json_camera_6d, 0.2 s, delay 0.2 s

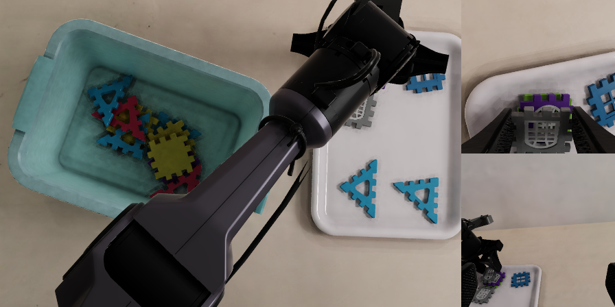R 348 116 523, -8 -98 16, 98 -5 18, 100. L 163 -119 707, 22 -13 97, 96 18 -20, 45. Camera 729, 7 -5 -100
{"right": {"position": [0.348, 0.116, 0.523], "rotation": [0.172, -0.173, -0.970, 0.982, -0.049, 0.183], "gripper": 0.100}, "left": {"position": [0.163, -0.119, 0.707], "rotation": [0.149, -0.974, -0.169, 0.964, 0.182, -0.196], "gripper": 0.045}}

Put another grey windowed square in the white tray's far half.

{"right": {"position": [0.348, 0.116, 0.523], "rotation": [0.172, -0.172, -0.970, 0.982, -0.049, 0.183], "gripper": 0.100}, "left": {"position": [0.173, -0.120, 0.705], "rotation": [0.161, -0.970, -0.182, 0.955, 0.200, -0.221], "gripper": 0.038}}
